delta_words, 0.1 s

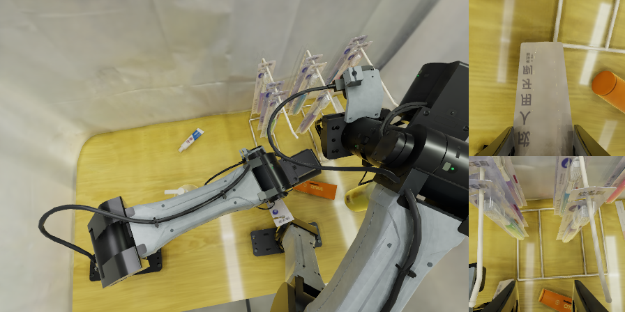R 179 391 196, -13 77 62, 98 1 20, 38. L 85 609 114, 12 98 14, 91 -16 38, 40. Camera 723, -1 95 32, 100 1 0

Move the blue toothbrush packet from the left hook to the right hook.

R right 0 close 1 L left 27 up 28 near 9 tipnear 6 ccw 4 tipright 3 close 3
